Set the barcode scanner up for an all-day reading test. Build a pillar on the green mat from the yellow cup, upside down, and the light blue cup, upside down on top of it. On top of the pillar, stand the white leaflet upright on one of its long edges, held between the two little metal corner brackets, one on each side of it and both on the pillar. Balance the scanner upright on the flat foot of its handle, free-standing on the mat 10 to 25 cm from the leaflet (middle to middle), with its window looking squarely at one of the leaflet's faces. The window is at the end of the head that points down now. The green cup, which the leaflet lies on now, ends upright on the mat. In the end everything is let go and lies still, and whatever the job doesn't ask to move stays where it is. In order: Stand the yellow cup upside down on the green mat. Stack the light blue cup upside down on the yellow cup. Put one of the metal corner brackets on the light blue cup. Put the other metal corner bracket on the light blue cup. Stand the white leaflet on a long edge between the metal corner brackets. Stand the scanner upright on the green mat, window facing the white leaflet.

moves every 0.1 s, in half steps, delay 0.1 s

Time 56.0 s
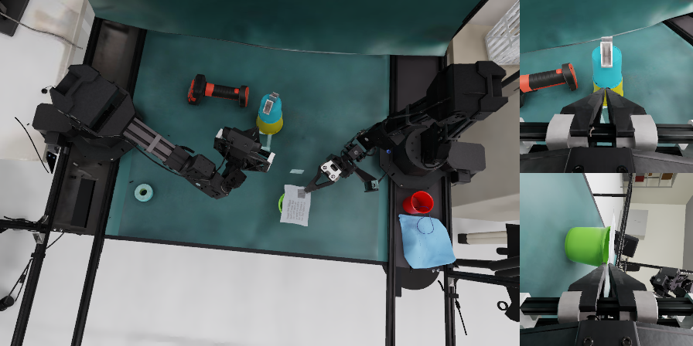C577 R533717288427526437481403483001 L500701330540539583590501456000

R501452498
R503414510497508500500
R505388521497518500500
R512380538490534500500
R519388553484548498500
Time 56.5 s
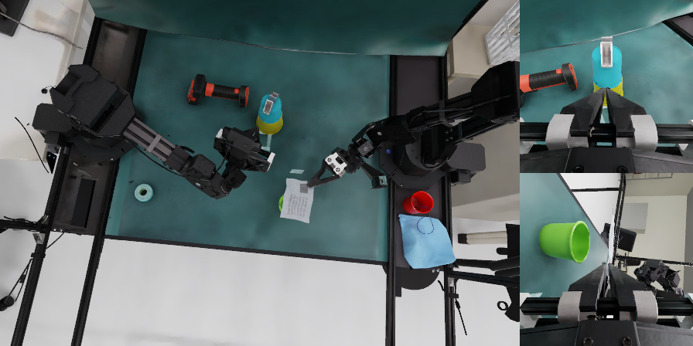C577 R533702291422525442478403488001 L500701330540539583590501456000

R520398558475552497500
R519406556470550498500
R512418555462546498500
R509426553457544494500
R499432553456542493500
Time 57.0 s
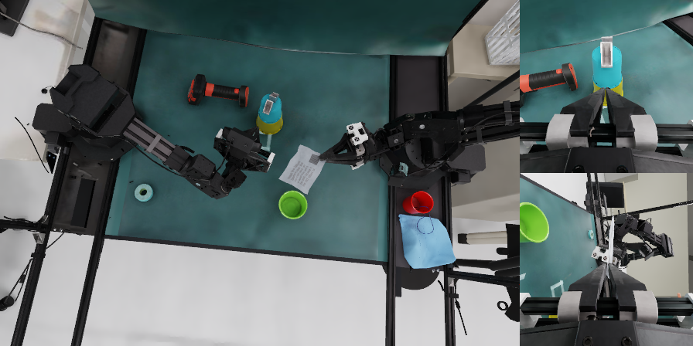C577 R537680303406518470476405519001 L500701330540539583590501456000

R494434550456538493500
R488444551453538490500
R484446550453536490500
R482454546452536488500
R479460546452536488500
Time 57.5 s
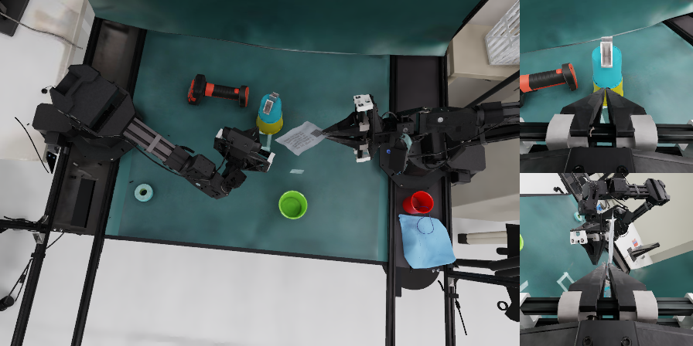C577 R536670314402519492480418554001 L500701330540539583590501456000

R474466546453536486500
R470472545454536484500
R468478548457538484500
R468482548457538484500
R464486550460540484500
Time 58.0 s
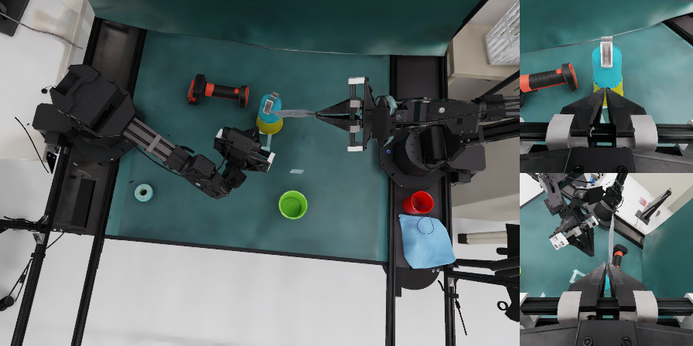C577 R531665324406533512494450586001 L500701330540539583590501456000

R463488552460542484500
R461492551462540485500
R461496551462540485500
R462498546468536487500
R465496541472534487500
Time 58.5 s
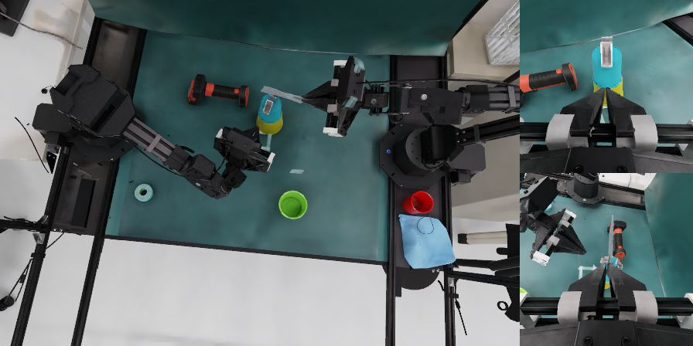C577 R523666334418551526518479596001 L500701330540539583590501456000

R468498538475530490500
R468500534477528491500
R471516533482526494500
R473534530485524494500
R482536522492514497500
